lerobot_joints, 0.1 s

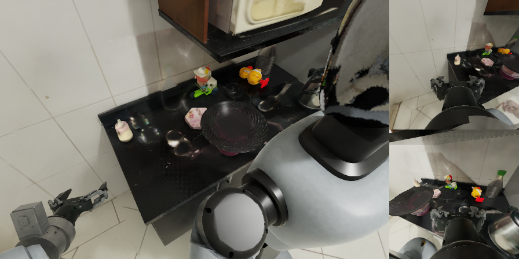R joints -144 46 109 120 59 -31 -45, 310 -464 242, 76 31 -57, 34 -94 -6, 101. L joints 143 -49 -112 -121 -58 37 45, 323 455 247, 75 -31 -58, -34 -94 6, 101. Camera -54 318 811, 55 -33 -77, -52 -86 0
{"right_j1.pos": -144.2, "right_j2.pos": 45.8, "right_j3.pos": 109.5, "right_j4.pos": 120.0, "right_j5.pos": 59.3, "right_j6.pos": -31.4, "right_j7.pos": -45.1, "right_grip.pos": 100, "left_j1.pos": 142.9, "left_j2.pos": -49.1, "left_j3.pos": -111.5, "left_j4.pos": -121.0, "left_j5.pos": -58.4, "left_j6.pos": 37.4, "left_j7.pos": 45.3, "left_grip.pos": 99}

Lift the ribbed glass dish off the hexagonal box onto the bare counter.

{"right_j1.pos": -145.0, "right_j2.pos": 39.8, "right_j3.pos": 107.3, "right_j4.pos": 119.6, "right_j5.pos": 66.9, "right_j6.pos": -34.7, "right_j7.pos": -37.8, "right_grip.pos": 89, "left_j1.pos": 142.2, "left_j2.pos": -41.4, "left_j3.pos": -107.1, "left_j4.pos": -121.9, "left_j5.pos": -67.5, "left_j6.pos": 40.9, "left_j7.pos": 35.9, "left_grip.pos": 88}
